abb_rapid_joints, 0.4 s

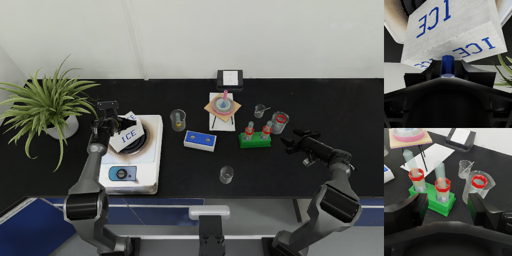R joints -36 99 -60 77 55 66, 413 -382 179, 78 42 -47, 49 -87 3, 56. L joints 4 96 -82 2 40 -2, 459 336 221, 66 7 -75, -9 100 1, 18. Camera -117 17 998, 57 1 -82, 0 -100 -2
T_ROB_R: MoveAbsJ [-35.9,98.6,-60.4,76.6,54.9,66.4], vmax, fine, tool0;
T_ROB_R: g_MoveTo 56.1;
T_ROB_L: MoveAbsJ [4.3,95.7,-81.9,2.0,40.3,-1.7], vmax, fine, tool0;
T_ROB_L: g_MoveTo 18.2;

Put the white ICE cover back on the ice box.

T_ROB_R: MoveAbsJ [-37.5,95.7,-57.3,77.3,52.3,68.7], vmax, fine, tool0;
T_ROB_R: g_MoveTo 56.9;
T_ROB_L: MoveAbsJ [4.9,96.3,-82.4,1.3,40.6,-1.3], vmax, fine, tool0;
T_ROB_L: g_MoveTo 0.0;
